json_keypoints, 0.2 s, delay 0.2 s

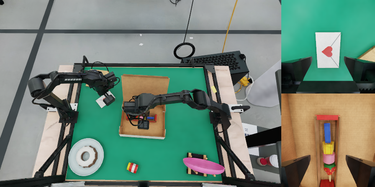R -11 -3 57, 1 0 -100, -100 6 -1, 67. L 119 251 48, 0 0 -100, 76 65 0, 77. Camera -284 9 1012, 40 1 -91, 1 -100 -1
{"right": {"points": [-11.4, -3.4, 177.3, 32.7, -6.0, 57.6, -54.2, -0.8, 57.1]}, "left": {"points": [118.8, 251.0, 167.9, 155.5, 282.9, 47.9, 81.6, 219.5, 47.9]}}

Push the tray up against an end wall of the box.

{"right": {"points": [-24.3, -6.4, 154.7, 34.9, -10.2, 41.4, -52.2, -4.1, 30.0]}, "left": {"points": [118.9, 251.0, 167.8, 155.6, 282.9, 47.8, 81.7, 219.6, 47.8]}}
